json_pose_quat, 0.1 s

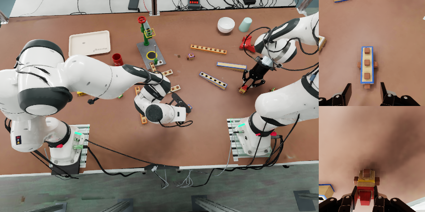R 259 -547 54, -35 34 -88, -69 -72 0, 31. L 91 -106 82, 30 -39 -87, -80 -60 0, 54. Camera -257 11 1030, 39 -1 -92, -5 -100 -1
{"right": {"position": [0.259, -0.547, 0.054], "rotation": [0.094, -0.898, 0.362, 0.232], "gripper": 0.031}, "left": {"position": [0.091, -0.106, 0.082], "rotation": [0.111, 0.866, -0.431, 0.227], "gripper": 0.054}}

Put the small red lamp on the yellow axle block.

{"right": {"position": [0.257, -0.547, 0.055], "rotation": [0.093, -0.899, 0.363, 0.227], "gripper": 0.000}}
